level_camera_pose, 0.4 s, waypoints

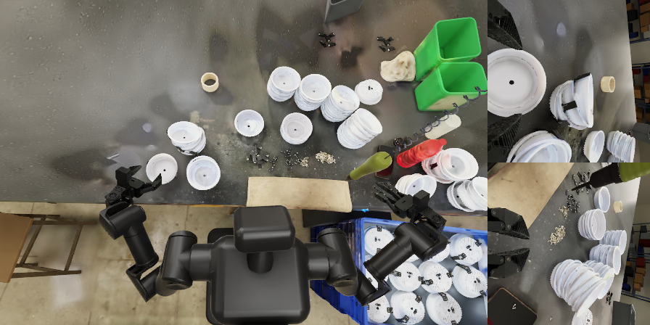R 586 1056 226, -42 57 71, 85 -2 53, 16. L -401 1087 312, 30 60 74, 93 -1 -36, 95. Camera 1215, 1 95 30, 100 -1 0
R646764306458557571585498553016 L400772328530560574593499464095

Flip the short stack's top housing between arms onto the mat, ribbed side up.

R638779302478581555571475565016
